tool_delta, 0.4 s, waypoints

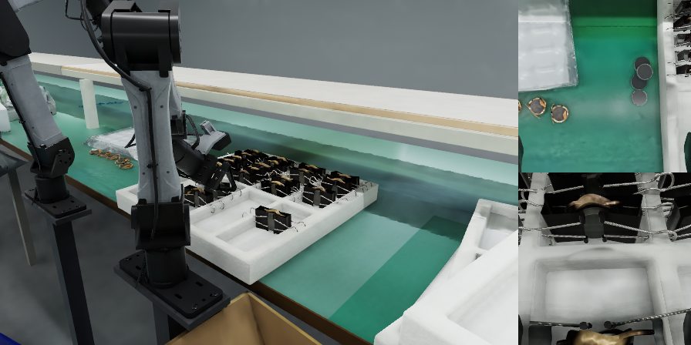R -98 334 841, 53 68 52, 71 -2 -70, 98. L -338 77 1059, 34 87 35, 75 -2 -67, 98. Camera 400, 0 35 94, 100 0 0

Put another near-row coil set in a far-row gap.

R500500501501500500460 L500500500500500500500
